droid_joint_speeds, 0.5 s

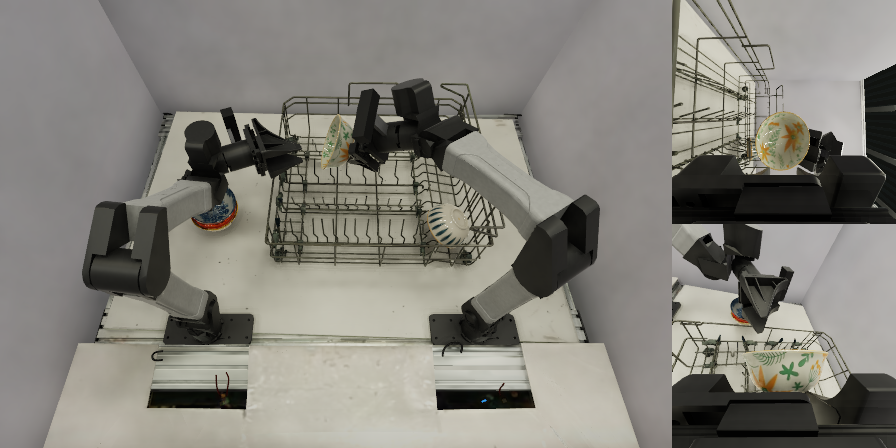R joints 31 88 79 -27 -29 -41, 342 -30 234, 35 78 -51, 92 -20 32, 52. L joints -7 85 42 41 61 -88, 314 98 252, 38 -92 -1, 0 -1 100, 40. Camera -193 15 858, 49 0 -87, 0 -100 0

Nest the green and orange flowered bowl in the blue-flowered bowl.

[0.00, -0.01, 0.01, 0.00, -0.01, -0.01, 0.84, 0.00, -0.01, 0.00, -0.01, -0.02, 0.01, 0.46]
